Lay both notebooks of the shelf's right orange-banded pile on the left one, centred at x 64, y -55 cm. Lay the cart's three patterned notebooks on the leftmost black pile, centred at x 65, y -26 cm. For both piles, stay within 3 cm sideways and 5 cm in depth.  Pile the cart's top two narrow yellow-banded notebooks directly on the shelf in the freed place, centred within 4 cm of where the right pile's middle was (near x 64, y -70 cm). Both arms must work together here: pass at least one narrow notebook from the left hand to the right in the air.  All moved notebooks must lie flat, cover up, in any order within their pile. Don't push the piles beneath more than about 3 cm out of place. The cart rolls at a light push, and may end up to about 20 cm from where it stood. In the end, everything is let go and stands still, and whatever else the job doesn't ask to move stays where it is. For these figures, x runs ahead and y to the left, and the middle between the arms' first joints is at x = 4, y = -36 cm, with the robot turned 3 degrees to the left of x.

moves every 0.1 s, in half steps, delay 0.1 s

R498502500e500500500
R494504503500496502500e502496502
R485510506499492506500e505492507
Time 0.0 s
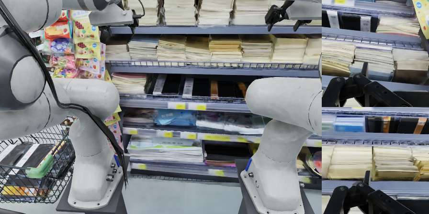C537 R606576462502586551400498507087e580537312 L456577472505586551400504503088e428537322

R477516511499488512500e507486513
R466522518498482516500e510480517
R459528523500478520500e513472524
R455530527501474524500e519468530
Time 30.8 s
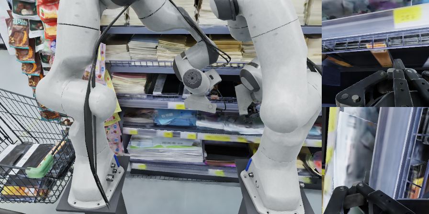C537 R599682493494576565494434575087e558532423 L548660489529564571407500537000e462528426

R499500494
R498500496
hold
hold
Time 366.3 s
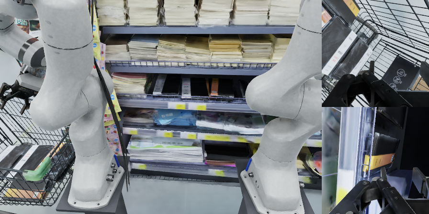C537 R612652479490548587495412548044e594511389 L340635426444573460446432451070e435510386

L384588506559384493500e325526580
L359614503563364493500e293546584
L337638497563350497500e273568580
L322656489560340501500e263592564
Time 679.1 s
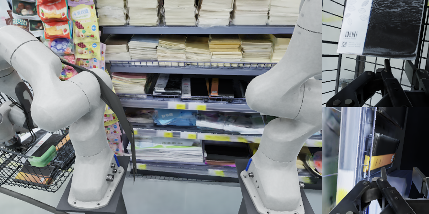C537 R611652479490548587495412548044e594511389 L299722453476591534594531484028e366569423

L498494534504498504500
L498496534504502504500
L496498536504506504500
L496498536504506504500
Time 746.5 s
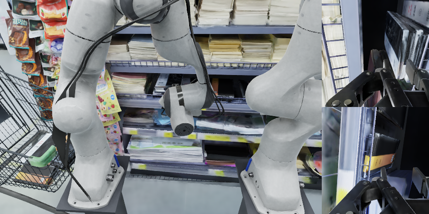C537 R611652479490548587495412548044e594511389 L506650486492512599501599488030e482527399

L500504502
L502504504
L502504504
L502504504
L502504504
L502504504
L502504504
L502504504
L502504504
L502504504
L502504504
L502504504
L502504504
L500502502
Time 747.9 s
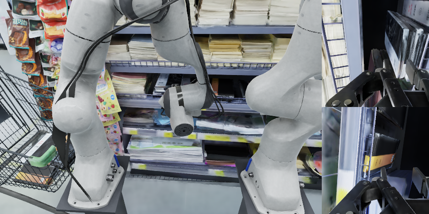C537 R611652479490548587495412548044e594511389 L506650485492512599500599488030e482527399

L500502502
hold
hold
hold
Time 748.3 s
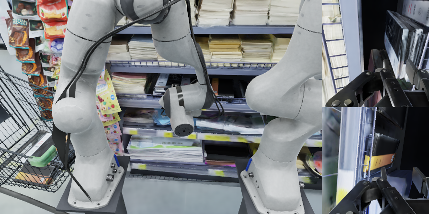C537 R611652479490548587495412548044e594511389 L506650486492512599500599488030e482527399

hold
hold
hold
hold
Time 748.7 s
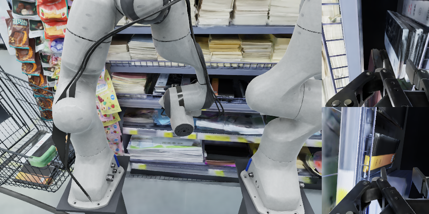C537 R611652479490548587495412548044e594511389 L506650486492512599500599488030e482527399

done
